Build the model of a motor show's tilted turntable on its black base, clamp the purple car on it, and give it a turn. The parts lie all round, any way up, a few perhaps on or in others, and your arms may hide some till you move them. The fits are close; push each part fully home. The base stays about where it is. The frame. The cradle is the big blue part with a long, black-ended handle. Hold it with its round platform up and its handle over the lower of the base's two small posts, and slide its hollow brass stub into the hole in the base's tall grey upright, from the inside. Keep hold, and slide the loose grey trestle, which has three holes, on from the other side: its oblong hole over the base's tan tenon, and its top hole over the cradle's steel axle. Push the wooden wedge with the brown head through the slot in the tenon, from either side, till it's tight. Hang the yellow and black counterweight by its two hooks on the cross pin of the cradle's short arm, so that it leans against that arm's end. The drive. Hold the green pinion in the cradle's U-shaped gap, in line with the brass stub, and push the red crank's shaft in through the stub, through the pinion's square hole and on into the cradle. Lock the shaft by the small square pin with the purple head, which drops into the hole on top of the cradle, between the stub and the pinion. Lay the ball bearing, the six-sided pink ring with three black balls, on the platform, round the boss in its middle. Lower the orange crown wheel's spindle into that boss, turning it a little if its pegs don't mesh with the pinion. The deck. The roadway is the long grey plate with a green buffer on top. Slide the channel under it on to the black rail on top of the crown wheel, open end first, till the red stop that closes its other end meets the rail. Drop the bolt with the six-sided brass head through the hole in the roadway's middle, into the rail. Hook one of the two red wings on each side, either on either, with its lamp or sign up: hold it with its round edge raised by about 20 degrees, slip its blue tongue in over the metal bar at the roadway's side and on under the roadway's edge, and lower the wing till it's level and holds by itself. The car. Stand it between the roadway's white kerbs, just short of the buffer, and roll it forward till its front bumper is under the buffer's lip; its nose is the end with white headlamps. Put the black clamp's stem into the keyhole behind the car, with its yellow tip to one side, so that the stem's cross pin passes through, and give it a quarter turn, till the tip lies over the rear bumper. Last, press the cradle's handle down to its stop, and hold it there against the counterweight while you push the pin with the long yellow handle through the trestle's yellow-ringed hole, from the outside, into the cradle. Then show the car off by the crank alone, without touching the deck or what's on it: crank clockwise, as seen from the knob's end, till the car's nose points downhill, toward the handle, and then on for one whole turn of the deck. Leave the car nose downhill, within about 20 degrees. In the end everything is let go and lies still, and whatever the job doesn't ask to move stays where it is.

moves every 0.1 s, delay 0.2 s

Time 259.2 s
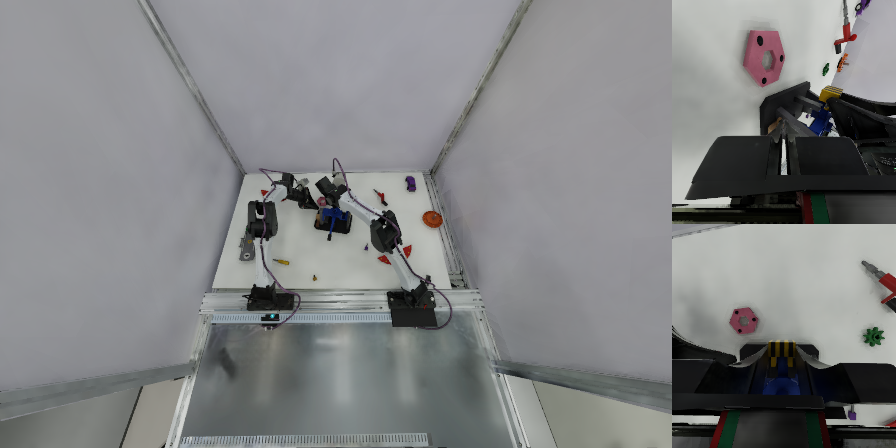C561 R497719406513572568598500481040 L472730403579560512560420501000

R502504500
R502504500
R501504500
R501504500
R502504500
R502503500
R501503500
R501503499
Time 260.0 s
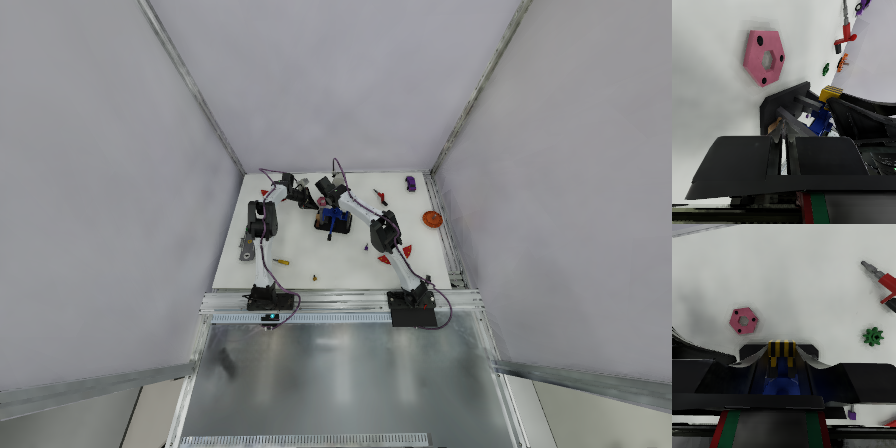C561 R497719406514572568598500480040 L472730403579560512560420501000

R500502499
R498501498498499500490
R499502498
R500502498
R502503498
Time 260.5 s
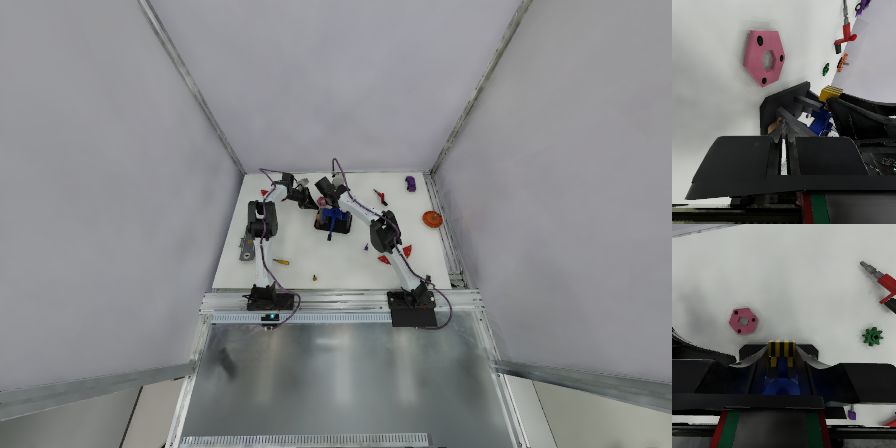C561 R497719406514572568598499480040 L472730403579560512560420501000

R503504497
R503505497
R504505496
R503506496
R502506497
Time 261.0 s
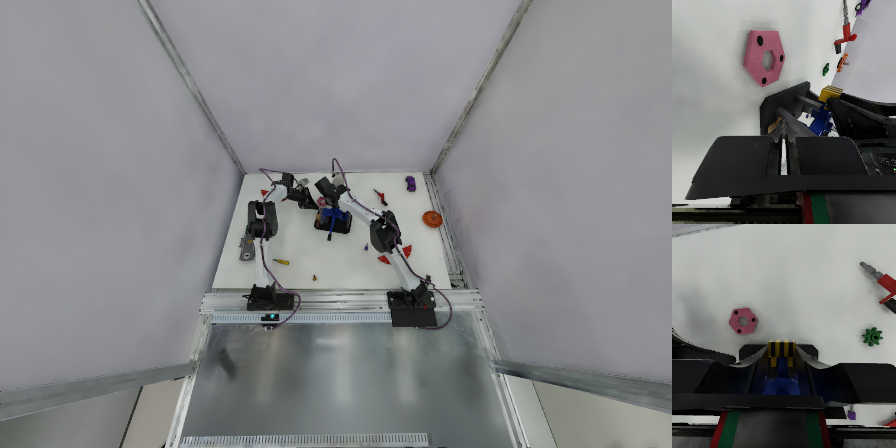C561 R497719406514572568598499480040 L472730403579560512560420501000

R500506497
R499506497
R499506498
R500506498
R500505498
R499505498
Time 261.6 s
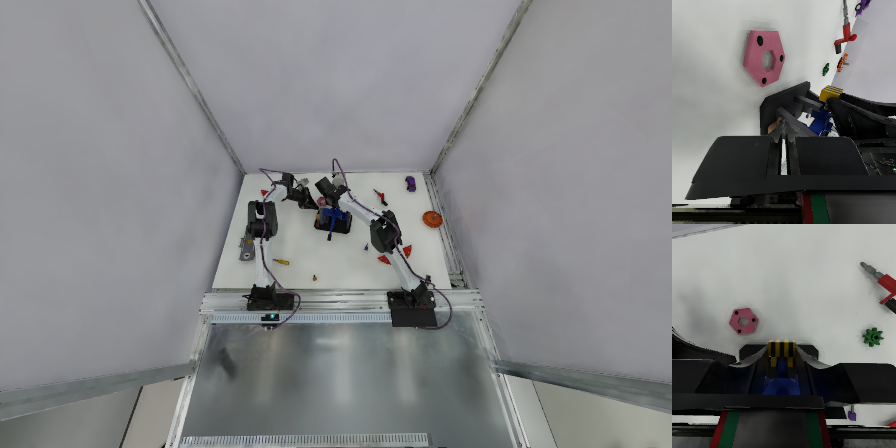C561 R497719406514571569598499481040 L472730403579560512560420501000

R500506498
R500505498
R499506498
R500505498
R499506498
R500506498
R500505498
R500505498
R500506498
R500505498
R500505498
R499500499499499500490
R499494500500500500490
R499492500
R500490500
R500488500
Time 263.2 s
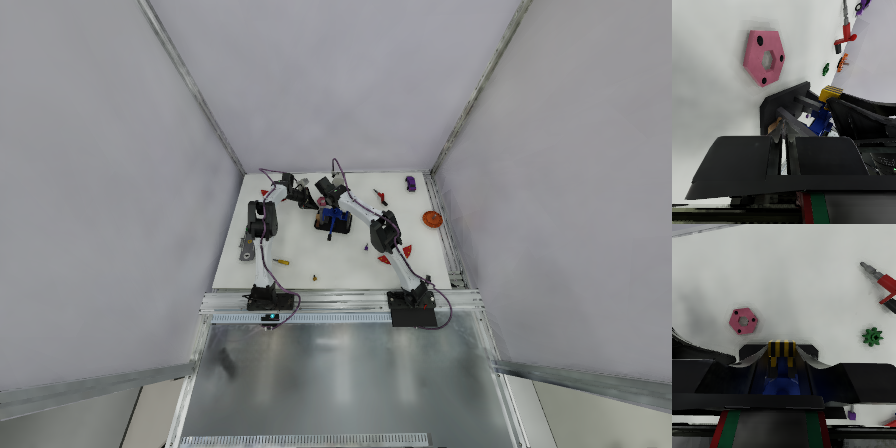C561 R497719406514572568598499481040 L472730403579560512560420501000

R500485500
R500485500
R500485500
R500485500
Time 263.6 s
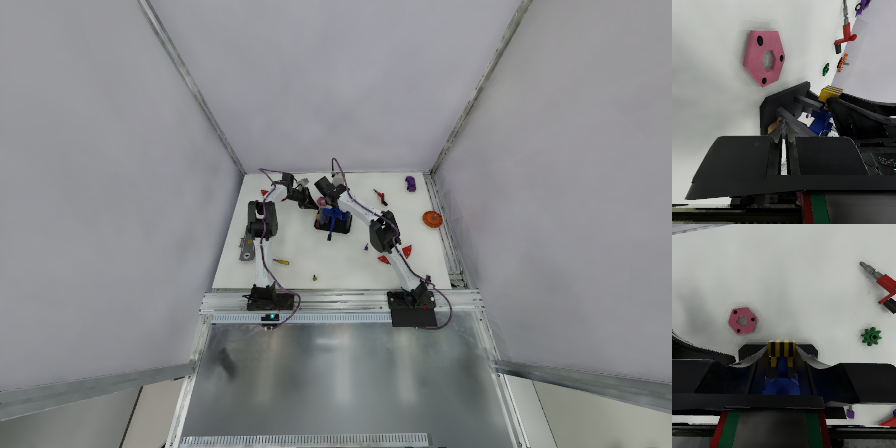C561 R497719406515572568598498481040 L472730403579560512560420501000

R500485500
R500485500
R500485500
R499485500
R499485501
R499486501502500502490
R499486502503500502490
